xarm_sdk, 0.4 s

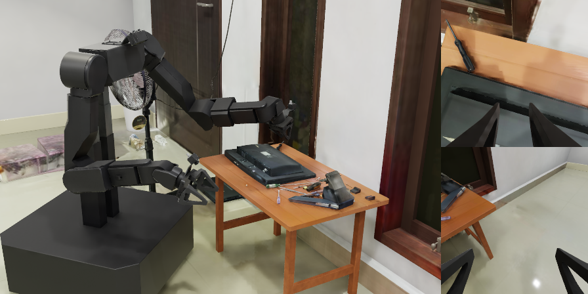R 449 -228 104, 94 1 -34, 0 -100 -1, 99. L 543 400 109, 23 41 -88, 88 -48 1, 34. Camera 985 -1606 805, -32 88 -34, 94 34 0
right.set_servo_cartesian([448.7, -227.9, 104.4, -178.6, -70.2, -1.2])
right.set_gripper_position(840)
left.set_servo_cartesian([542.5, 399.6, 109.3, 179.6, -27.8, 61.6])
left.set_gripper_position(288)

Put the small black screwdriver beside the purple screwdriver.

left.set_servo_cartesian([517.7, 454.7, 93.0, 180.3, -27.3, 73.0])
left.set_gripper_position(300)
